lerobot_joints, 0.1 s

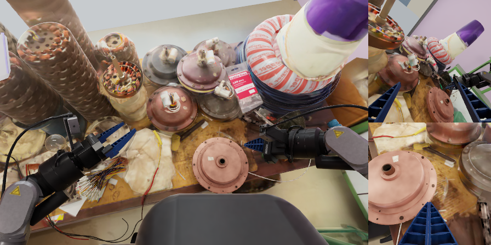R joints -23 -82 38 -101 56 -46 12, 349 -221 88, 18 68 -71, 97 -26 0, 0. L joints 19 43 10 -126 -63 -39 -63, 354 174 235, 68 -73 -11, -47 -54 70, 101. Camera 136 5 808, 38 0 -92, 0 -100 0
{"right_j1.pos": -23.2, "right_j2.pos": -82.1, "right_j3.pos": 37.9, "right_j4.pos": -100.6, "right_j5.pos": 55.9, "right_j6.pos": -45.8, "right_j7.pos": 11.8, "right_grip.pos": 0, "left_j1.pos": 18.9, "left_j2.pos": 43.0, "left_j3.pos": 10.1, "left_j4.pos": -126.3, "left_j5.pos": -63.2, "left_j6.pos": -38.8, "left_j7.pos": -62.7, "left_grip.pos": 100}

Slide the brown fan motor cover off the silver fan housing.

{"right_j1.pos": -23.2, "right_j2.pos": -82.1, "right_j3.pos": 37.9, "right_j4.pos": -100.6, "right_j5.pos": 55.9, "right_j6.pos": -45.8, "right_j7.pos": 11.8, "right_grip.pos": 0, "left_j1.pos": 16.0, "left_j2.pos": 43.1, "left_j3.pos": -3.0, "left_j4.pos": -125.5, "left_j5.pos": -61.5, "left_j6.pos": -30.6, "left_j7.pos": -63.4, "left_grip.pos": 100}
